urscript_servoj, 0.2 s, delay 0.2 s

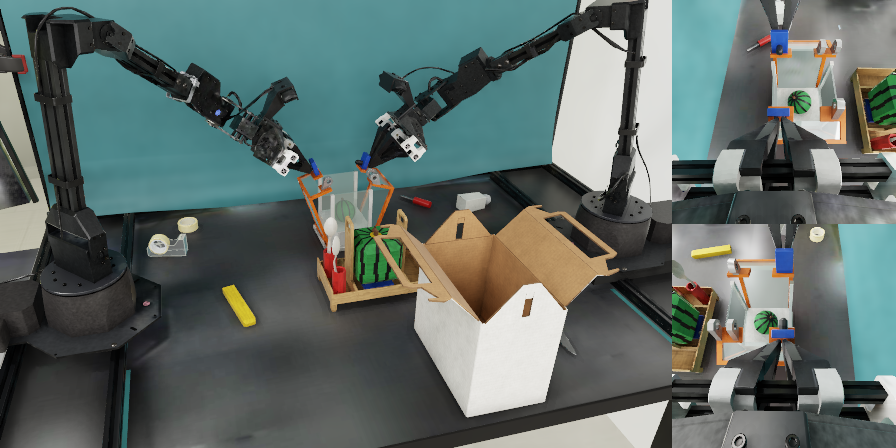R joints -46 8 27 69 39 -99, 239 -63 148, -5 78 -63, 100 5 -1, 0. L joints 43 5 33 104 -32 -78, 233 72 152, 4 -78 -63, -100 -5 0, 0. Camera -811 277 627, 84 -21 -49, -24 -97 0
servoj([-0.8058, 0.1376, 0.4706, 1.2103, 0.6777, -1.7298]) # right
rq_move(255) # right
servoj([0.7579, 0.0920, 0.5711, 1.8225, -0.5549, -1.3652]) # left
rq_move(255) # left

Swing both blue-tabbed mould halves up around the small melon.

servoj([-0.7589, 0.1713, 0.4054, 1.2057, 0.6458, -1.6884]) # right
servoj([0.7137, 0.1398, 0.5041, 1.8269, -0.5275, -1.4090]) # left
